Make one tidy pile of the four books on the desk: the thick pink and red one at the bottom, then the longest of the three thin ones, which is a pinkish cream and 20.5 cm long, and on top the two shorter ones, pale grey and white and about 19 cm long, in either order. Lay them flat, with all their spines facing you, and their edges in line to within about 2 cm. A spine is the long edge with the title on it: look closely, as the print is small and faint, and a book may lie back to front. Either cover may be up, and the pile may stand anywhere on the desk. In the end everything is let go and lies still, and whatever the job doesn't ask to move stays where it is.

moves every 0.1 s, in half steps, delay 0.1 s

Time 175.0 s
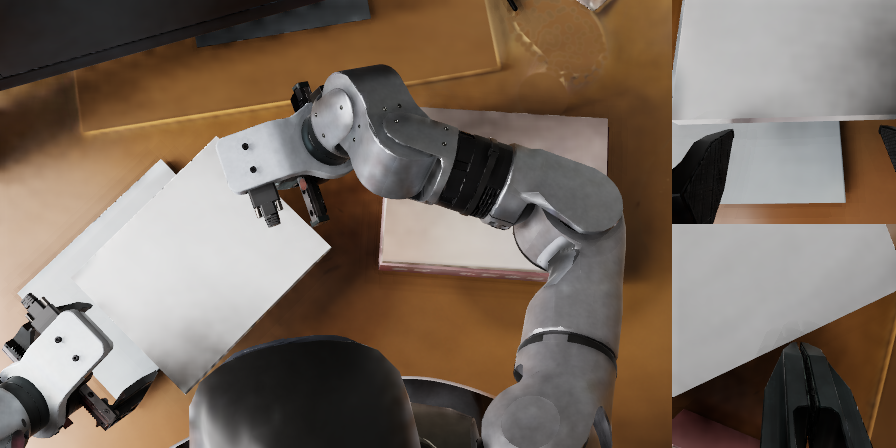C581 R485720296457589487468499595000e543679282 L452719261547575547571501429081e430676196

R486494473491490505500 L514488508507506496500
R486494473491490505500 L512486509507506496500
R486494473491490505500 L514486508507506496500
R485494474492490507500 L512488509507506496500
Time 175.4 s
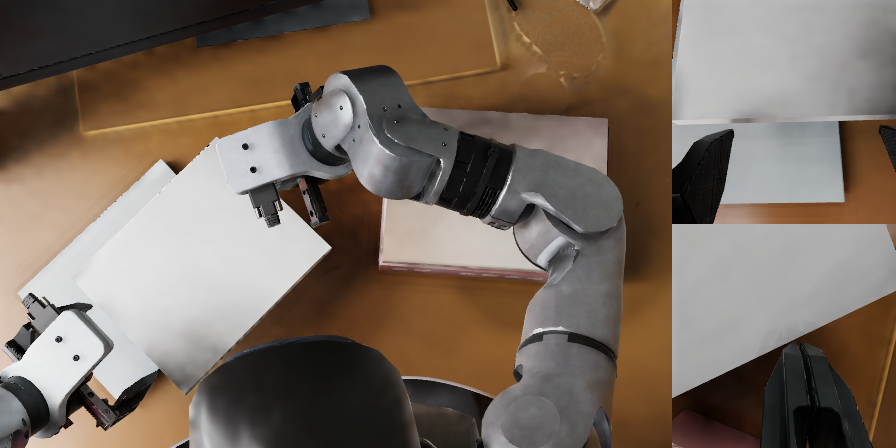C581 R485720296457589487469499595000e544679282 L452719261547575547570501429081e430676196

R485494474492490507500 L512488509507504496500
R485494474492490507500 L512488509507506496500
R486494473491490505500 L514488508507506496500
R486494473491490505500 L514488508507506496500
R486494473491490505500 L512488509507506496500
R503488473490494506500 L524480513509510495500
R519480473490498506500 L536472521509516495500
R544482469490506506500 L558472531509526495500
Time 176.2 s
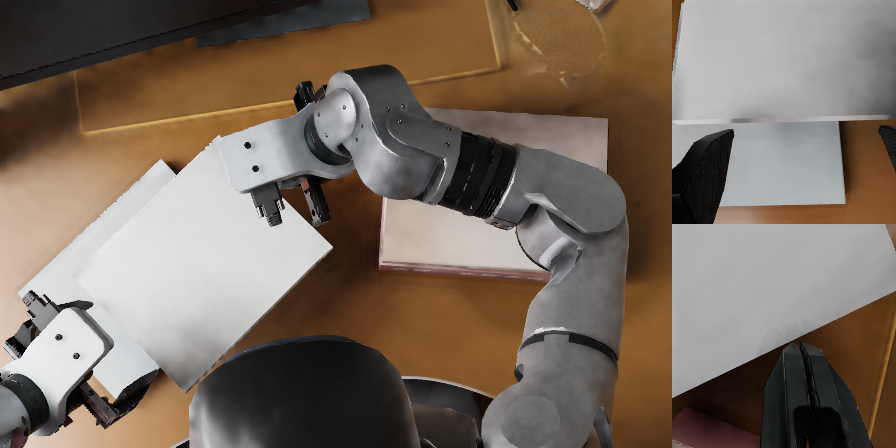C581 R488718296456589488471499596000e547678281 L453718262548574547568501427081e428676199

R559488467490514506500 L572480534506532494500
R566490463489518509500 L584486539505536492500
R565488461488518512500 L585490538502536492500e463496603
R560488460489518513500 L586494535501538490500e474502606
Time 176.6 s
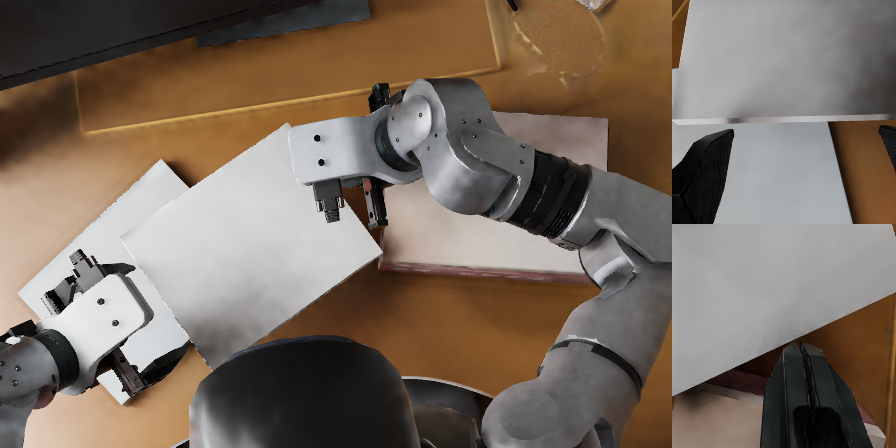C581 R504718297456590497490499600000e559678274 L464715270556573538553504415081e423677212

R552486458490516515500 L583498530498538489500
R552484462493520516500 L589500533498540489500
R556484462493522516500 L595500534498544492500
R560482464494526517500 L602502539498548492500
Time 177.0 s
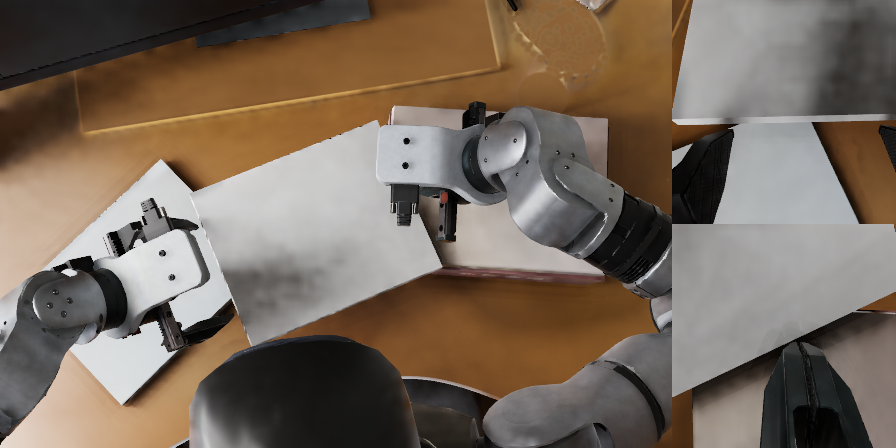C581 R522719295458590507514499599000e571676262 L476715278564573524532503405081e423680232

R561478469497526518500 L606502542499550494500
R557474478501524521500 L609500542500550496500
R555472486505522520500e523492421 L612498543502548496500
R555472495505520520500e515498431 L618494542503544493500
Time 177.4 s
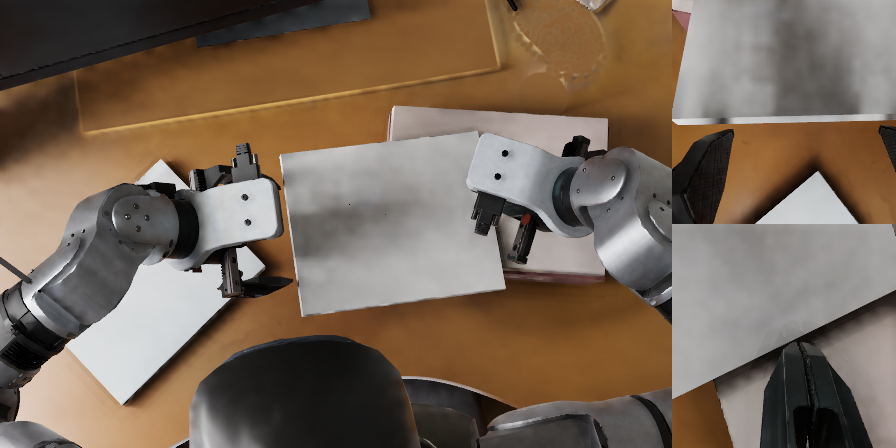C581 R540720291461591516539501592000e578673247 L492716286568573505508499400081e432684252

R558472500506516518500 L621488540505542492500
R557476506506506515500 L621482531507534491500
R553482508505498513500 L615480522507526491500
R539492507503490512500 L599484511506518490500
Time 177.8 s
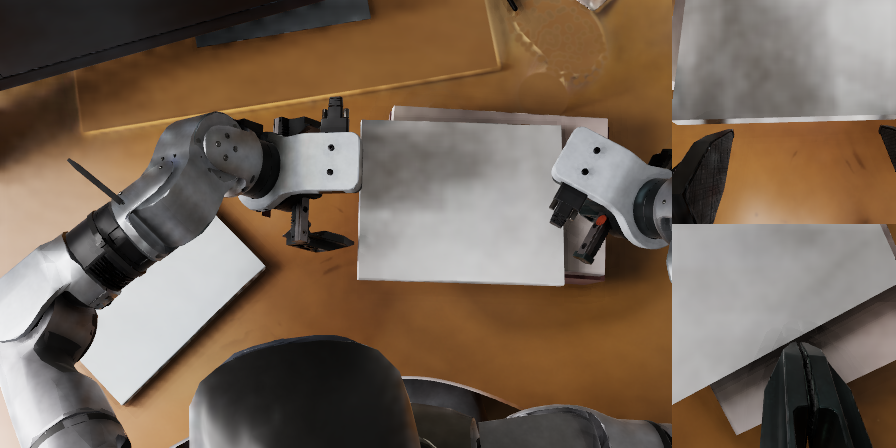C581 R555717293462589525553499585000e580672239 L507718294566575495495498400081e445684265

R526500505500488512500 L586484505506516487500
R507514496499488510500 L560490499509514488500
R495524491497490507500 L543494498510514489500
R489524486496492505500 L532494495507512491500
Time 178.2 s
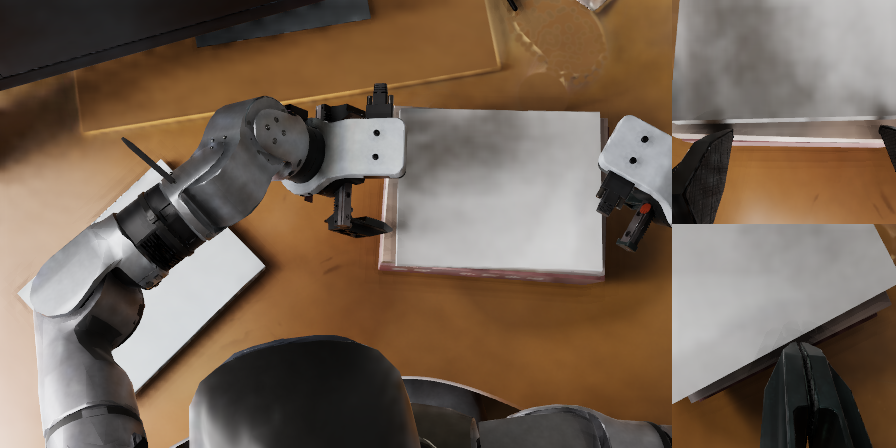C581 R561719295460588526552498585000e580672239 L513721297567574495494499400081e452685268

R487516487496492505500 L526496494503510493500
R496510486495494503500 L511500496502504499500
R508512486495498499500 L498504501504500502500
R519506484 L487500501
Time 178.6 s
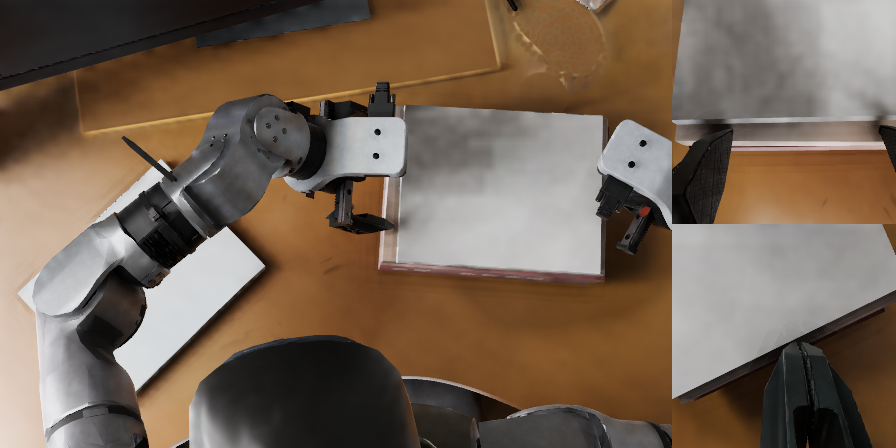C581 R562721295461588526551498586000e580673239 L514721297568573496493501400081e452685267

R530502484493500500500 L476494503
R527500486 L480494502
R521500492 L487494505
R514502492 L497494507
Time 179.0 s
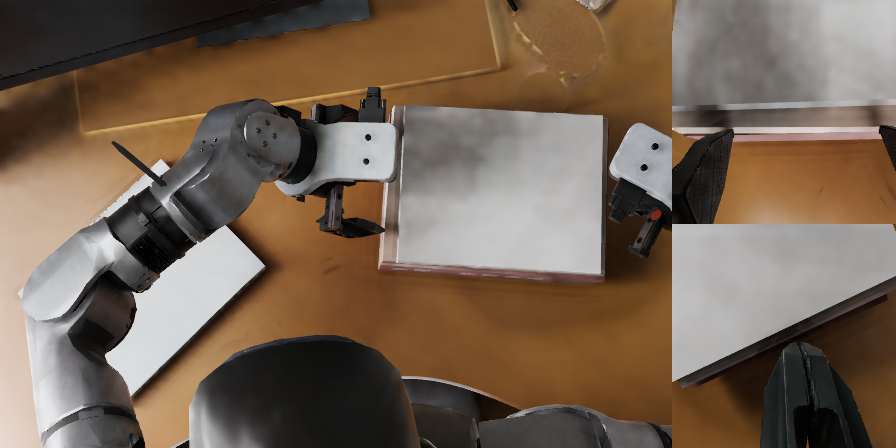C581 R564720294459588524550500586000e580673239 L511722297567574495492500400081e450685267

R511502491 L500490507
R511504491 L500490507
R511504491 L500490507
R508502493 L501490506
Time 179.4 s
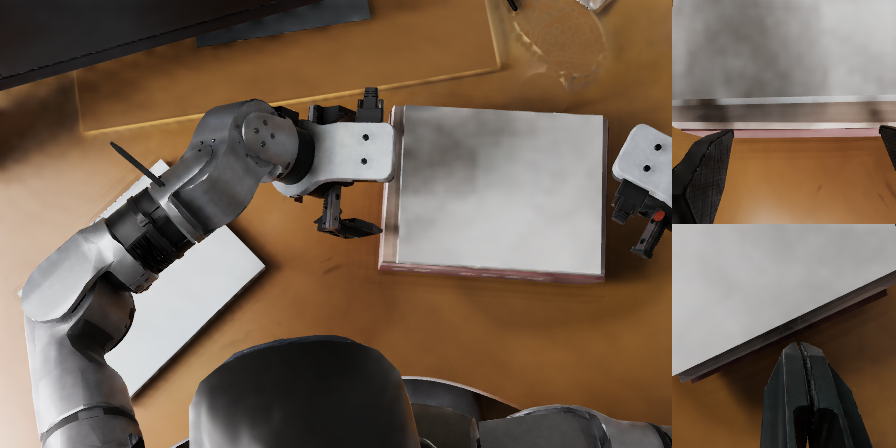C581 R565721293460588524551500586000e580672238 L511721297567574495492500400081e450685267

R505500497 L500492504
L502496503
hold
hold
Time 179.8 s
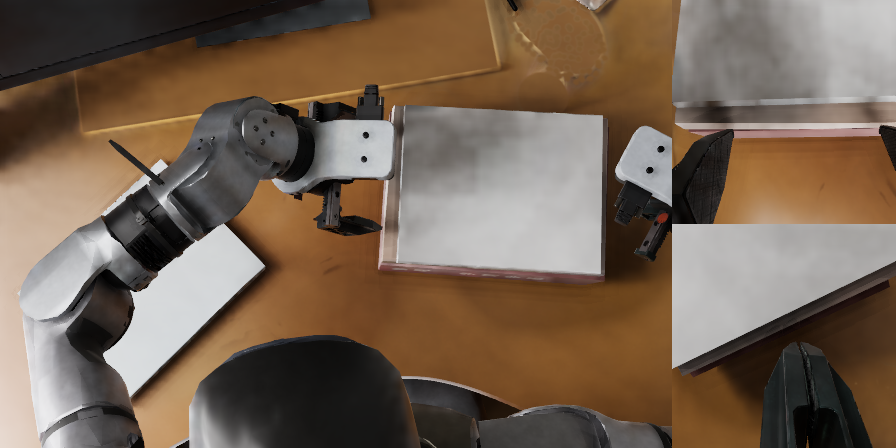C581 R565721293460589523551500586000e580672238 L511721297567574496492501400081e450684267

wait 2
R482478501501494502500 L492474495499496498500
R466456502502490503500 L482448490498490497500
R420456503505480509500 L445440470499474491500
R386470505507472516500 L416450452499460487500
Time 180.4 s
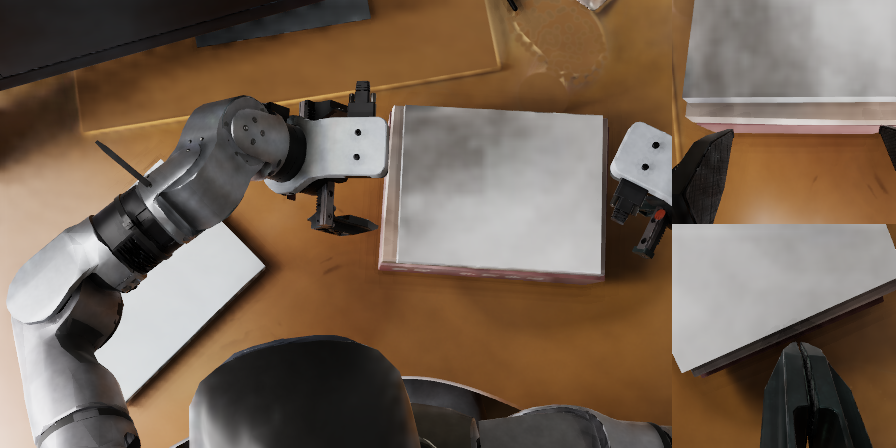C581 R561716293459588522546500589000e580671240 L507715296569573500499501400081e444685262

R369486503506466522500 L399470439501448483500
R371500498503464524500 L406476440507446480500
R373508494500462523500 L405482445512442481500
R374512491497460523500 L403480450516442484500
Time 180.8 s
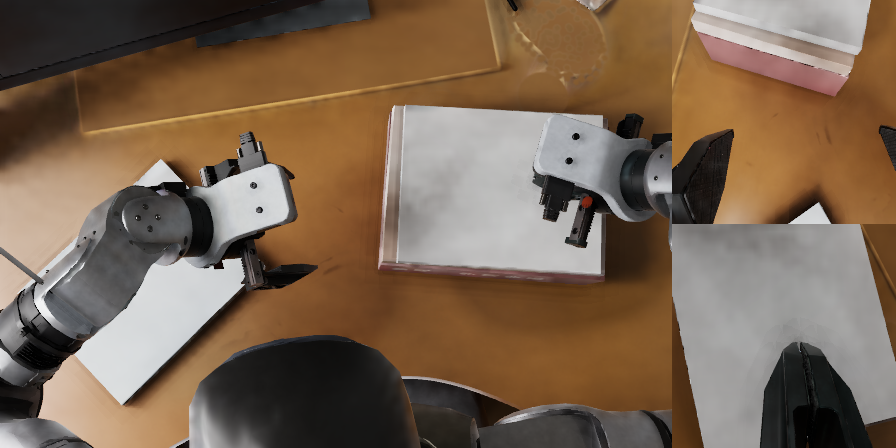C581 R538712296443581517526497597000e578674247 L488713284572566523533497406081e430688242

R376512490495458519500 L402480453516446488500
R380514490494458513500 L403476458518452492500
R374516491492454502500 L392478455515458498500
R368518493493450492500 L383478451512464505500
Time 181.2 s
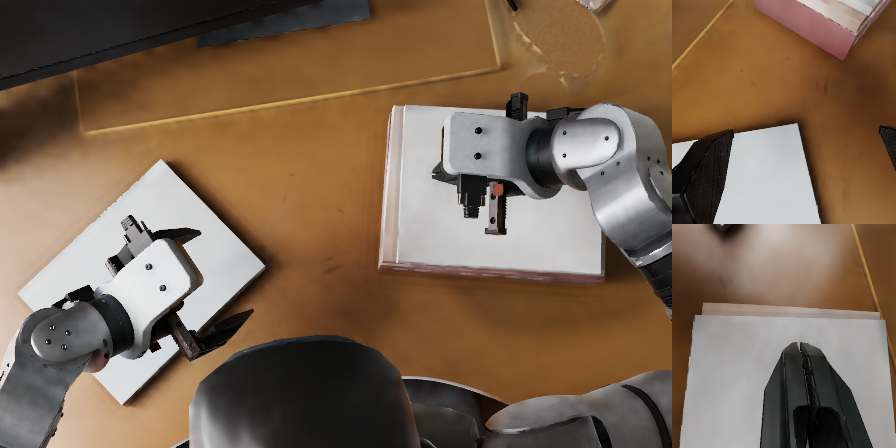C581 R516711297432574501500498600000e570679260 L471713273564560548562496422081e427686213

R362520491494448482500 L373482447505478513500
R365524492498450473500 L370486445499488517500
R367524495502454468500 L369498440492496521500
R369524499506458466500 L371506435485500523500
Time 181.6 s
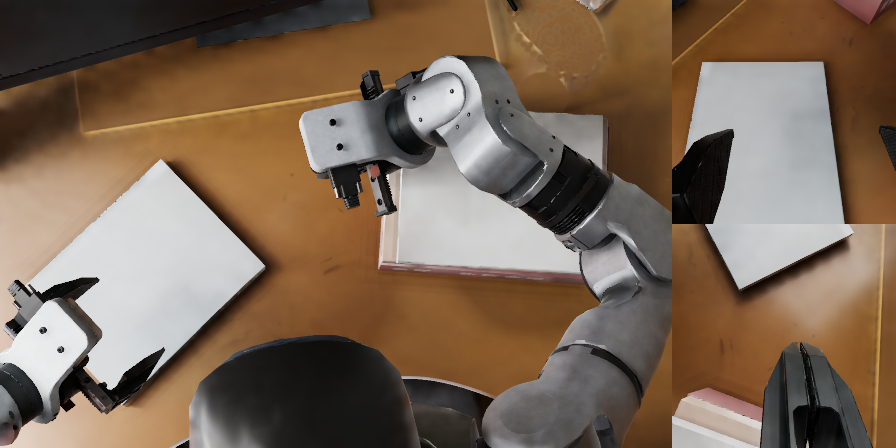C581 R489712296442579481468499595000e551681277 L449710263554564555570501429081e431679196

R393554501508466470500 L400548445485502518500
R416582503511470475500 L426588458484502516500
R455590506509480483500 L463602469486500508500
R476578507510484489500 L484598470486500504500
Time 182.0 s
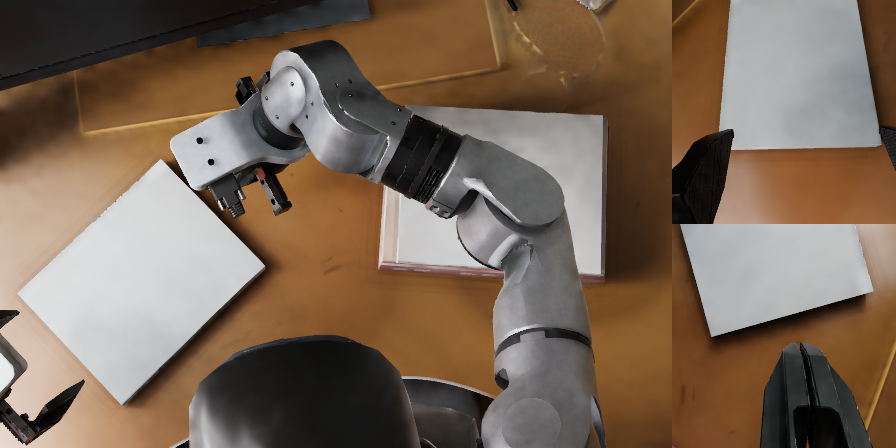C581 R473723295457587474452503588000e531680282 L435720258548571551570505428081e433679194

R492544507509492495500 L496562474488500500500
R493518500506492499500 L500534477491500501500
R493500500506494499500 L502516480491500501500
R492498498504494500500 L501510483493500500500
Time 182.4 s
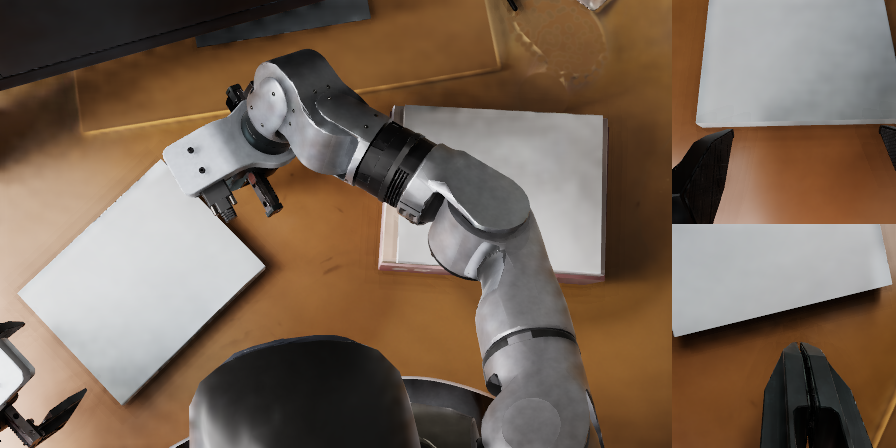C581 R473729297459588475451502587000e527681281 L434726257547572551570504429081e433681195

R492498498503494498500 L502510485493500500500
R491496496504494500500 L502508485493500500500
R492496498 L502506487
R495494499 L500504493
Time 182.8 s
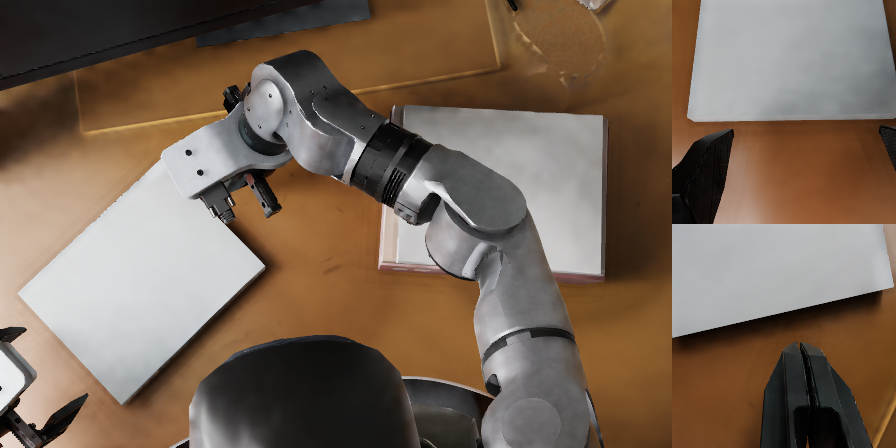C581 R473729296460588475449501586000e527681281 L434727256547573549570502429081e433681195

R497496502
hold
hold
hold
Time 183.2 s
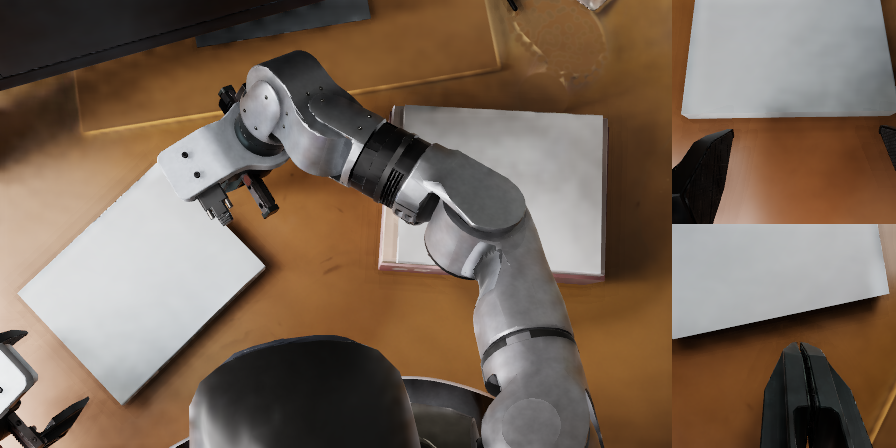C581 R472729296460588476449500586000e526682281 L434728255548574548570502428081e433681195

hold
R501520495 L493520504
R506542490 L485540506
R503544489 L489544504
R503536493 L497536499
R495520491 L509520504
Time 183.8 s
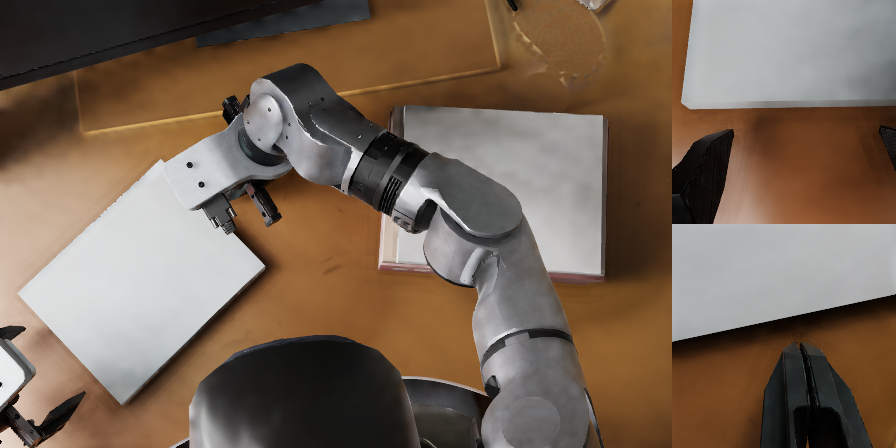C581 R472734295460588476449500586000e526683280 L433734256547574548570502428081e433684198

R489512486 L516508511
R486506480 L521502516
R485504479 L522500517
R478500471495496503500 L520494518505502497500
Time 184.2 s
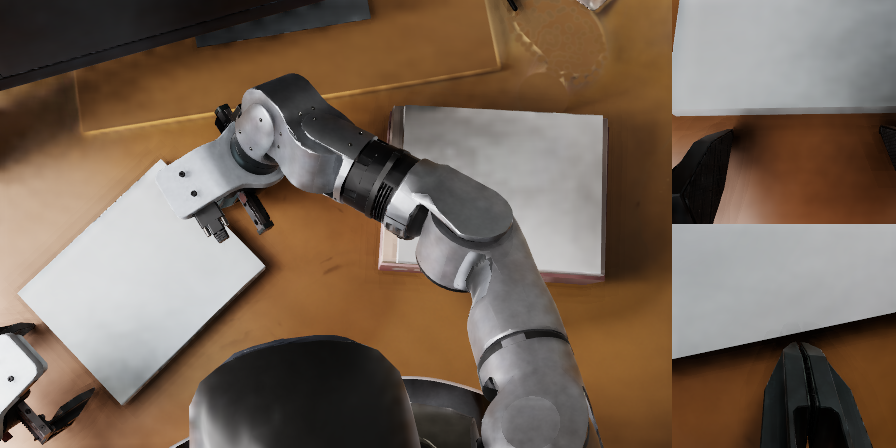C581 R470735293460589477449500586000e525684279 L435735258547574547570501428081e433685198

R470494462491490508500 L521488520510504494500
R468488458490488511500 L519480521512504493500
R465480456489486513500 L521474524514506492500
R468462458490486511500 L520456523512506493500
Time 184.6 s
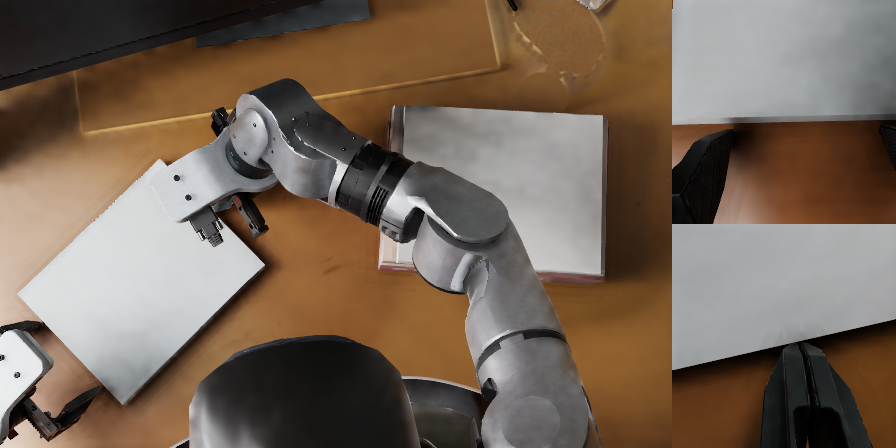C581 R470736293461589478450500586000e524684279 L435735258547575547570500428081e433684198

R472444461490486511500 L518438519513506495500
R478422459490492511500 L516412523514510496500
R485408460490498511500 L511398526514516496500
R497414464492504507500 L514406527511518496500
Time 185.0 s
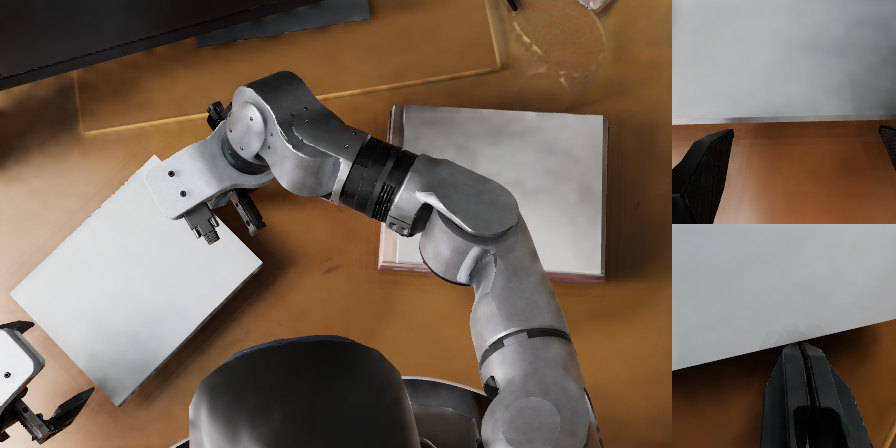C581 R470726293460589478451499587000e527682281 L435725258548575545568500427081e431680197

R507426473494506506500 L516420523510516497500
R503454473491500505500 L516448519510512497500
R491472473492494507500 L511468514510508497500
R485484474492492507500 L511482510507504496500
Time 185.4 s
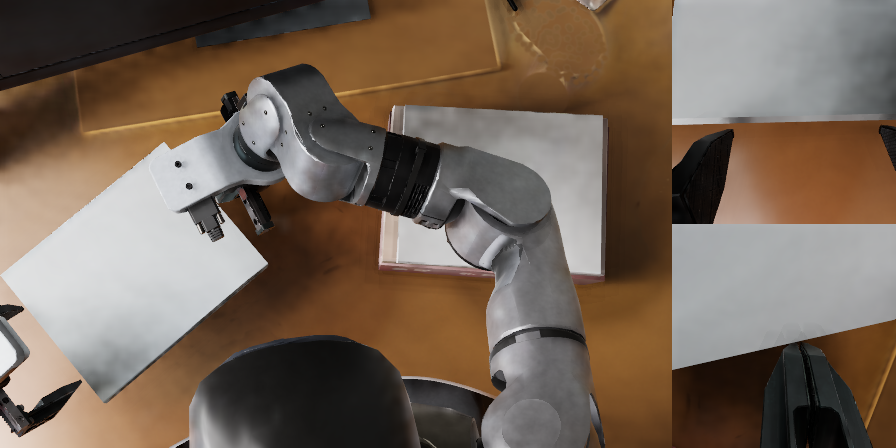C581 R473719292459589481456499590000e531679283 L436717260551574543564500423081e429677198

R483486475492492507500 L510484513508504498500
R484486477492492507500 L510486513508504498500
R484486477493492509500 L510486513510504497500
R484488477493492509500 L510486513510504497500
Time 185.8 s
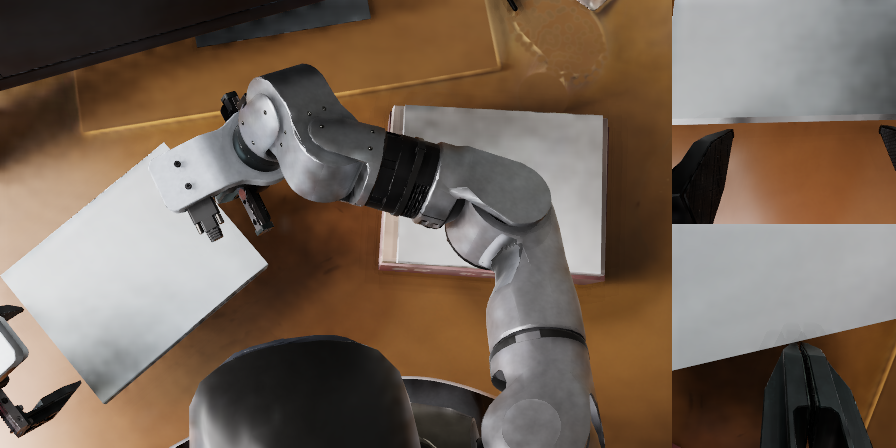C581 R473718292460589481456499590000e531679283 L436717260551575543564500423081e429676198

R484488477493490509500 L510486513510504497500
R486490476492490507500 L510486513510504497500
R486490476492492507500 L510486513510504497500
R486490476492492507500 L510486513510504497500
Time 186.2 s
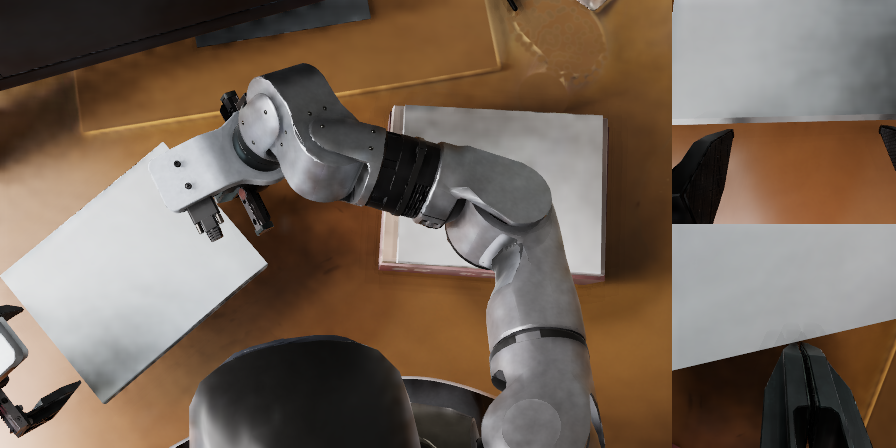C581 R472718292459589481456499590000e531679283 L436717260551574543564500423081e428676198

R486490476492492507500 L510486513510504497500
R486490476492492507500 L510486513510504497500
R499480475492494507500 L522476517510508497500
R515470475492498507500 L534466522510514497500
R544472476492506507500 L559466533510522497500
R562478475491512508500 L576470538510526497500
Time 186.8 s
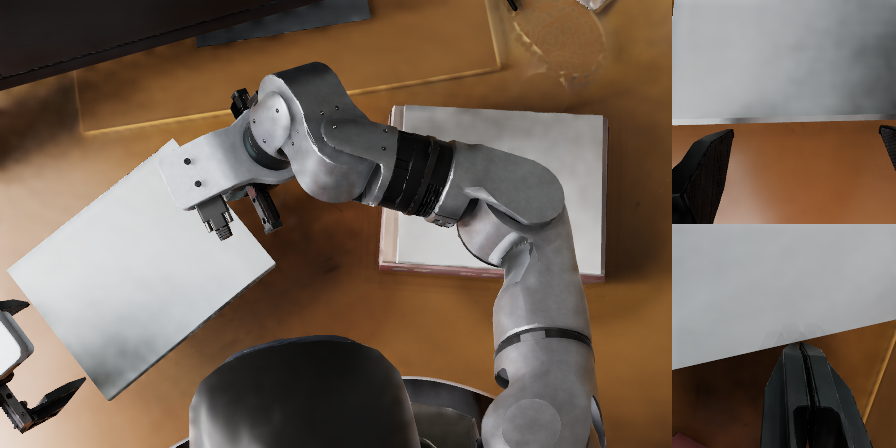C581 R477716293459589483460499591000e537679282 L439715262553574541560501420081e427676201

R579484472492516510500 L594480544508532493500
R583484472494516510500 L600486543505534492500
R582484470494518510500 L603488544505536492500
R578482470495518512500 L603492541504534491500
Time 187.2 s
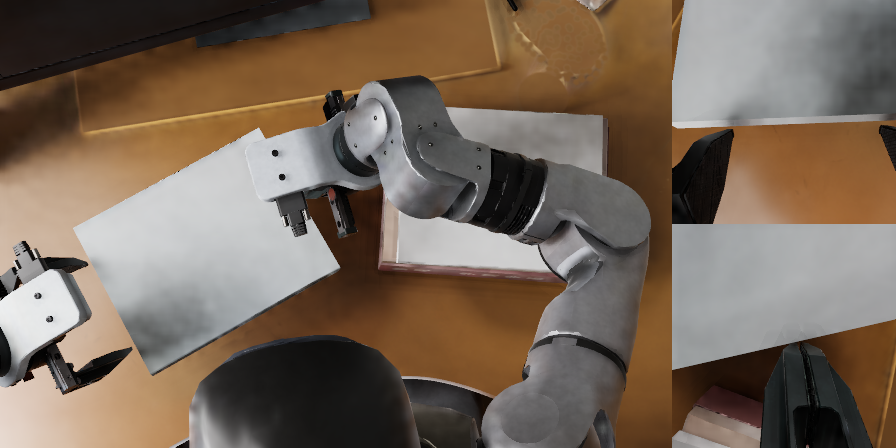C581 R497716293457590490478500598000e553680277 L453713270560574531544503410081e422676212

R571482472494518513500e581494448 L604494538501534490500
R567482472494516513500e573490443 L604498534500534488500
R566482470495516515500 L607500532498536492500
R570484473498518515500 L614502535498540492500
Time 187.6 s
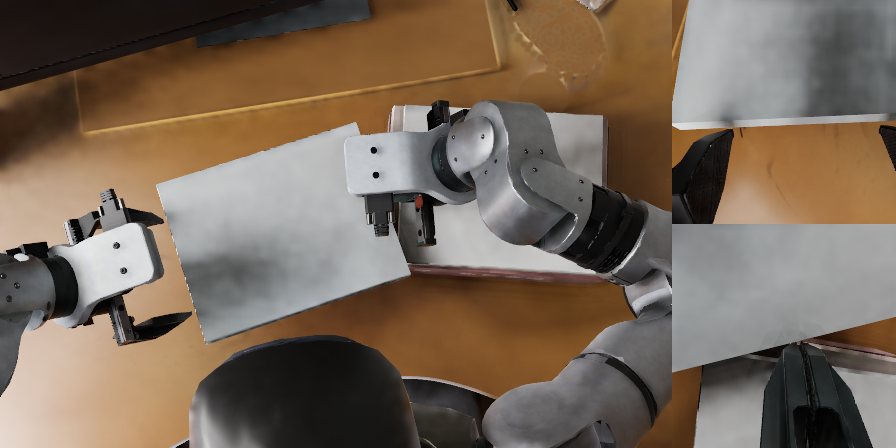C581 R515716292457590499500501600000e567678266 L468712278566573519526502403081e421678229

R570480477500518516500 L617502537499540494500
R569476482500516516500 L617502537500540496500
R566472489503514517500 L619498536502538496500
R567472495504512519500 L624492536504538495500
